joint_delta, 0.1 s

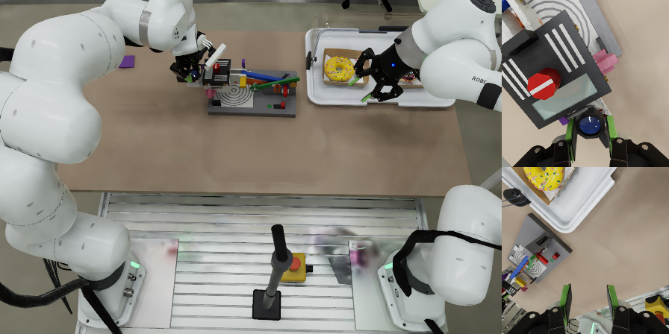R joints -110 48 128 -145 -17 127 81, 405 -243 200, 6 42 -91, -72 -61 -33, 48. L joints -10 4 -8 -120 -2 127 102, 531 215 101, -1 -3 -100, -88 47 -1, 39. Camera -208 25 1051, 42 1 -91, 2 -100 0

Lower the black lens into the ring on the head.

R500500500500500500500501 L501499499499500503498510
